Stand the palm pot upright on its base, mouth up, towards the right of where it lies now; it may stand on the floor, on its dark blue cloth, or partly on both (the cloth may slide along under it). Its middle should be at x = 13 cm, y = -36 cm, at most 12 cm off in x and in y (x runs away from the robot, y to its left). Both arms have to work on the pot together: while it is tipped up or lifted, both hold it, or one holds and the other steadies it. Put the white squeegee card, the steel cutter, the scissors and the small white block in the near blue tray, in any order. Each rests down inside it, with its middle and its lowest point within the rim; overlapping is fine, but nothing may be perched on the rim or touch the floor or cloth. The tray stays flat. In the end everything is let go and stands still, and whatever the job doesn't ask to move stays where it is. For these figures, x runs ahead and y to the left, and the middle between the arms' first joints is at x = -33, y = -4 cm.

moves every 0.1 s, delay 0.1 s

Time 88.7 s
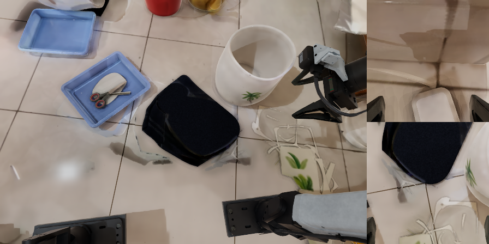C572 R572592295454589499528515595098 L350645203433574499500502600076

L513525508502500495500
L513524508502500495500
L512520508502501496500
L510519508501501496500
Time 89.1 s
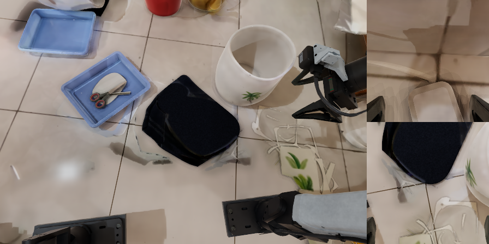C572 R572592295454589499528515595098 L351649203434575499500502600076

L510519508501500496500
L510520507501500496500
L509517507501500496500
L509514507501501496500
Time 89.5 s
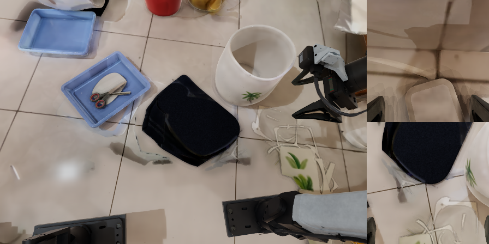C572 R572592295454589499528515595098 L352652203434575499500501600076

L507512507501501497500
L507512507501501497500
L508512507501500497460
L508512507501500497460
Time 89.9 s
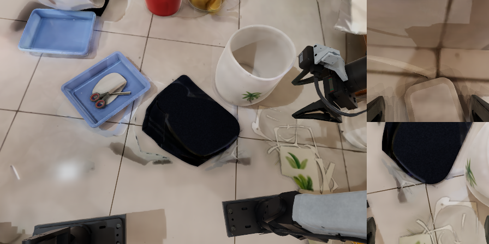C572 R572592295454589499528515595098 L351652203434575499500501600057

L507509506501500497460
L508509505502500497460
L508508505502500497460
L508508505501501497460
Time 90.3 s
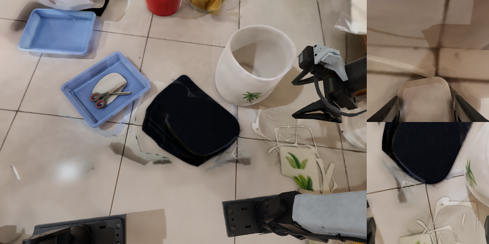C572 R572592295454589499528515595098 L351652203434575498500502600048

L508509505501501496490
L508508504501501496490
L508508504501501497490
L508508504501501497490
L508508504501501497490
L508508504501501496490
L508508504501501496490
